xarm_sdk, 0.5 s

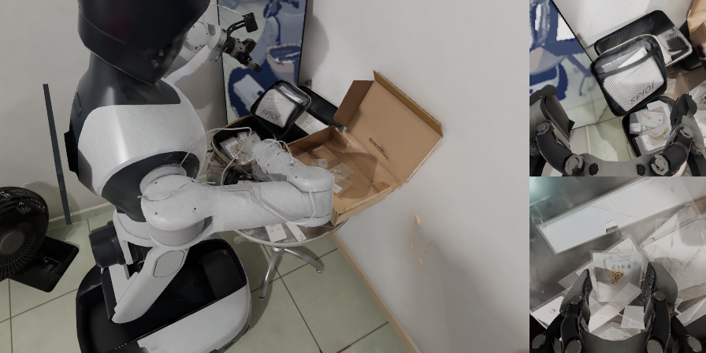R 278 -10 15, -13 11 -98, 65 76 0, 64. L 456 348 320, 79 -21 -58, -26 -97 1, 120. Camera 13 -621 1032, 26 54 -80, 90 -44 0
right.set_servo_cartesian([277.9, -9.9, 14.8, 179.9, -10.0, 139.5])
right.set_gripper_position(450)
left.set_servo_cartesian([456.4, 347.9, 320.1, 179.4, -54.9, -14.4])
left.set_gripper_position(850)

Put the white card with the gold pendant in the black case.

right.set_servo_cartesian([277.7, -9.6, 13.5, 180.0, -9.4, 139.5])
right.set_gripper_position(459)
